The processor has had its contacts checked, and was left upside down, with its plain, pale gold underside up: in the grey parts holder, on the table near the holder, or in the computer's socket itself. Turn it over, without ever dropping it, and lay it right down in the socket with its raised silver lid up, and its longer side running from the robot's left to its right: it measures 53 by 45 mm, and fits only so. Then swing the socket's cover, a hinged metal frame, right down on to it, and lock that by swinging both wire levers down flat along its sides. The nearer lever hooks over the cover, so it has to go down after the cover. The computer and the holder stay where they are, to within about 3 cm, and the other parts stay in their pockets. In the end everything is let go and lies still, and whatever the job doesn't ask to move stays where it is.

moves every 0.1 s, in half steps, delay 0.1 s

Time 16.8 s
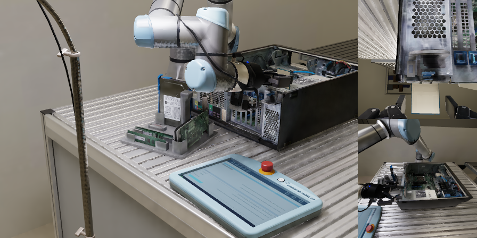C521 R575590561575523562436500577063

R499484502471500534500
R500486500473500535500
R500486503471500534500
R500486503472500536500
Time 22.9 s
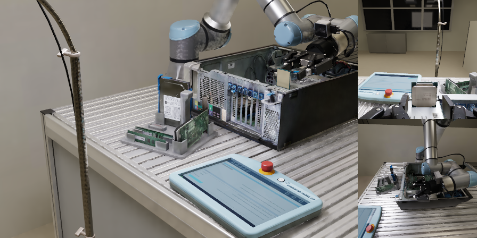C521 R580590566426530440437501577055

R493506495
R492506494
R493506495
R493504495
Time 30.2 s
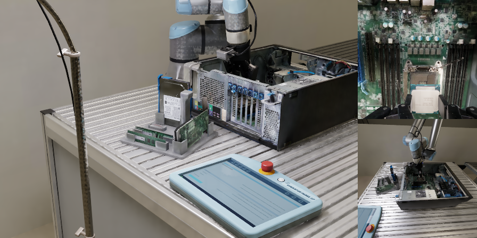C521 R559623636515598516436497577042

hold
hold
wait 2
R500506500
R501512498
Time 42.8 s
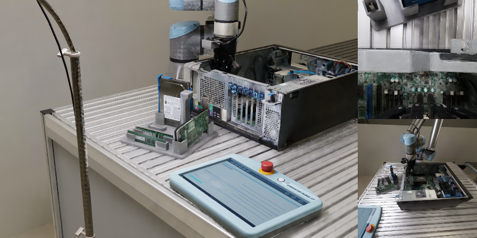C521 R541618621500600500436499577011

hold
hold
R500504500498500499540
R502506501500500500540
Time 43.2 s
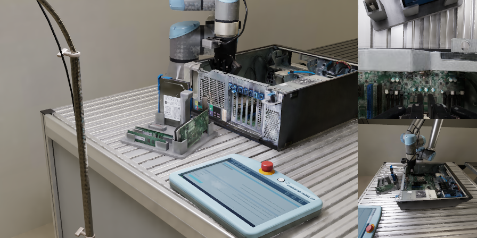C521 R541618620500600500436500577011

R502510504501500498540
R502510504500500500537
R502510504500500500525
R502510504500500500512
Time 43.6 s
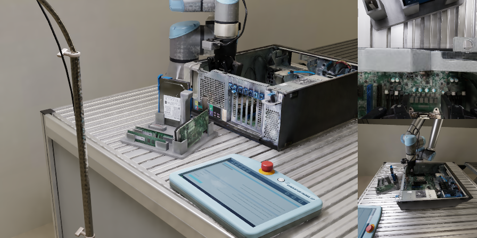C521 R541619621500600500436500577056

R502510504
R502510504
R512508511
R522504518
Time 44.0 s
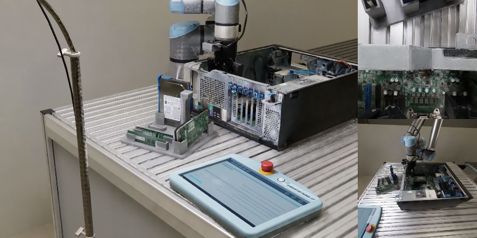C521 R542621621500600500436500577062

R526502523
R519502518
R519500518
R522500521
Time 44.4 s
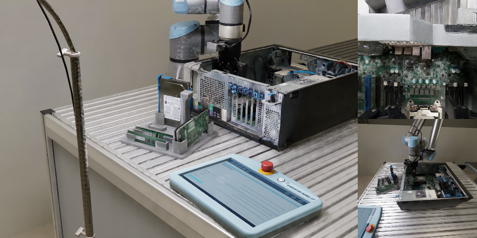C521 R545621624500600500436500577062

R527498524
R519500518
R519502518
R519506521
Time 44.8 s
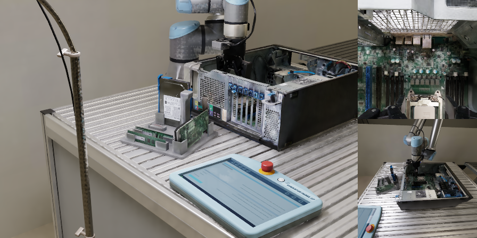C521 R549621627500600500436500577062

R524508524
R517506517
R517508517
R517512517
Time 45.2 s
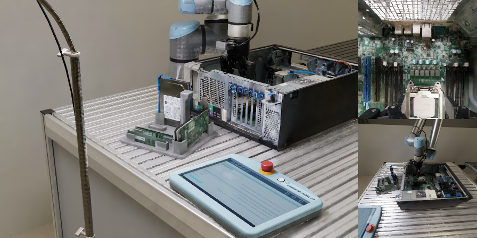C521 R553621630500600500436500577062

R522518521
R516516516
R514518515
R512522514
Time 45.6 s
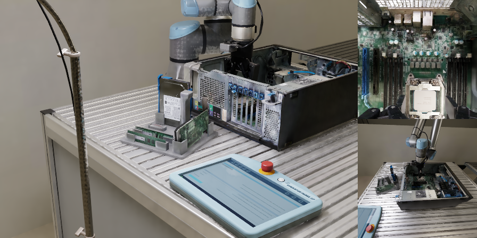C521 R556624633500600500436500577062

R516526516
R512520514
R509522511
R506524509
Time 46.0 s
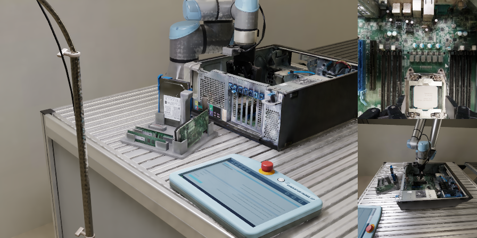C521 R559627635500600500436500577062

R503526510
R503522510
R503518507
R502516504
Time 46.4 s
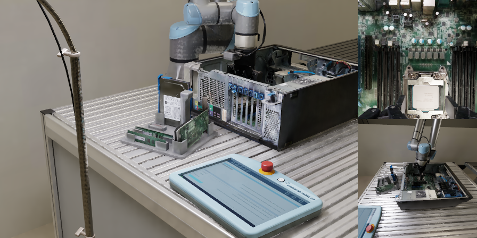C521 R560631636500600500436500577062

R500514503
R499512504
R499510504
R499506504
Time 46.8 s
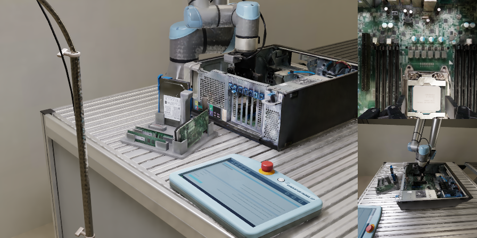C521 R560633636500600500436500577062

R499506504
R499504504
R498504503
hold
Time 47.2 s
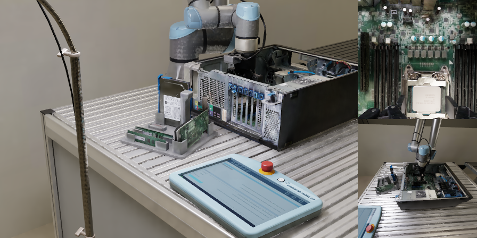C521 R560634636500600500436500577063

hold
R499490504
R499478504
R499480502
R500478500
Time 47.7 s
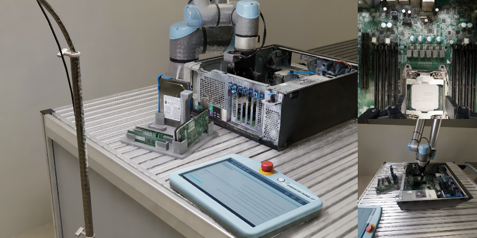C521 R560632636500600500436500577062

R500476500
R500478500
R500492500
hold
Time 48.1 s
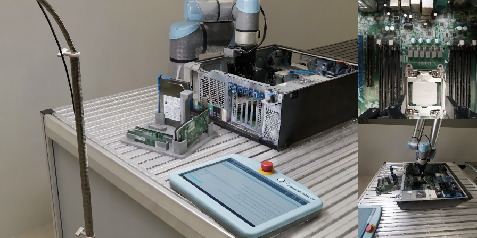C521 R560628636500600500436500577062

hold
R504486498
R514452490
R526404487
R532366493
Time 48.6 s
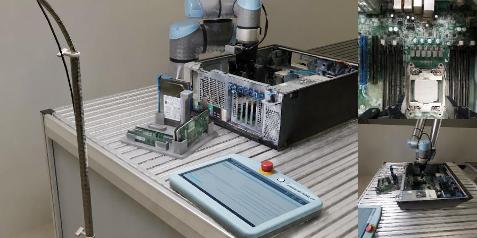C521 R561623635500600500436500577062

R531350507
R525362517
R516404519
R508456510
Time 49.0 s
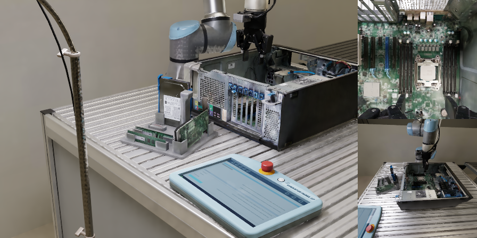C521 R567598636500600500436500577062

R502490504
hold
hold
hold
